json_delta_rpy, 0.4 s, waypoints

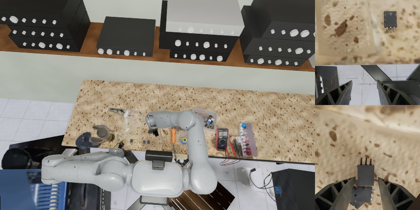R 378 46 14, 0 0 -100, -89 -46 0, 27. L 194 249 39, 34 0 -94, -1 -100 0, 28. Camera -89 15 1324, 48 1 -88, 6 -100 2

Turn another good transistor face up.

{"right": {"position": {"x": 1.4, "y": 0.9, "z": -1.3}, "rotation": {"roll": 0.0, "pitch": 0.0, "yaw": 0.1}, "grip": 0.17}, "left": {"position": {"x": 0.1, "y": 0.0, "z": 0.0}}}
